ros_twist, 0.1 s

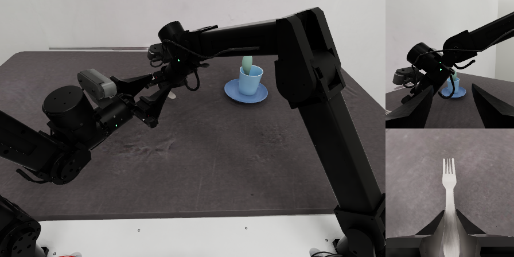R 469 76 66, 49 39 -78, 58 -81 -5, 17. L 282 75 194, 68 -71 18, -72 -70 -1, 58. Camera -157 16 470, 73 -4 -68, -3 -100 2

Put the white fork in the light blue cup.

right_twist: {linear: {x: 0.059, y: -0.219, z: 0.138}, angular: {x: 0.51, y: 0.45, z: -0.87}}
right_gripper: {position: 0.003}
left_twist: {linear: {x: 0.000, y: 0.000, z: 0.000}, angular: {x: 0.00, y: 0.00, z: 0.00}}
left_gripper: {position: 0.058}
